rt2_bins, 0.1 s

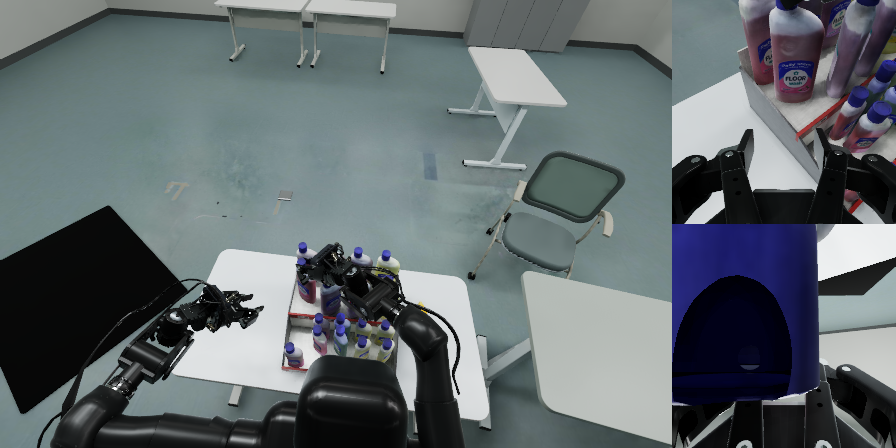R 526 153 338, 51 69 -52, -80 60 0, 30. L 380 282 309, 61 -50 -61, -64 -77 0, 55. Camera -42 8 1223, 65 4 -76, 9 -100 3

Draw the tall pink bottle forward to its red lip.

0 123 128 128 129 128 128 224 128 128 128 128 128 128 96
